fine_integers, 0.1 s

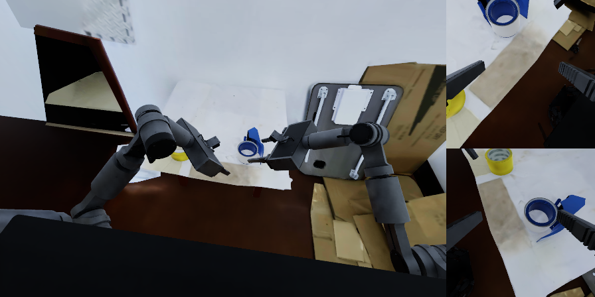R 583 -45 135, 30 65 -69, 91 -41 1, 92. L 521 78 134, 31 -39 -87, -78 -62 0, 92. Base. Head 8 52. Camera 141 10 693, 61 9 -79, 14 -99 0
58338,-4524,13533,-21486,-13895,-9175,9200,52118,7782,13433,25545,-12282,6827,9200,0,0,0,1410,9053

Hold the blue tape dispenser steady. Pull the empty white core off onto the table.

58352,-4527,13534,-21488,-13893,-9179,9200,52100,7764,13412,25530,-12271,6840,9200,907,-496,0,1407,9046
